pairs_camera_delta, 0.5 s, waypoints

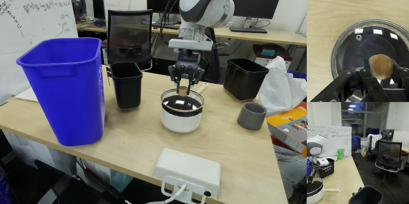R 114 -42 681, -11 97 22, -96 -16 24, 36. Camera 465, 2 -85 -53

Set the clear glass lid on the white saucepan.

position x=+0 y=-1 z=-1 rotation rx=-0.1 ry=-0.9 rz=+0.2 grip=-36
